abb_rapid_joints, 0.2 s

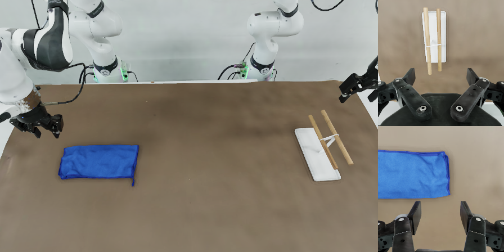R joints -2 3 -3 -109 -4 111 -3, 567 -465 212, -4 -6 -100, 1 -100 6, 54. L joints -4 1 8 -93 -1 92 7, 548 494 329, -6 -2 -100, 2 -100 1, 89. Camera 1020 -43 877, -58 4 -81, 4 100 2
T_ROB_R: MoveAbsJ [-1.7,2.8,-3.4,-109.0,-4.2,110.8,-2.6], vmax, fine, tool0;
T_ROB_R: g_MoveTo 53.5;
T_ROB_L: MoveAbsJ [-4.2,0.7,7.8,-93.3,-0.6,91.5,7.0], vmax, fine, tool0;
T_ROB_L: g_MoveTo 88.6;

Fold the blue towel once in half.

T_ROB_R: MoveAbsJ [-2.1,2.2,-3.8,-115.3,-6.2,117.8,-4.7], vmax, fine, tool0;
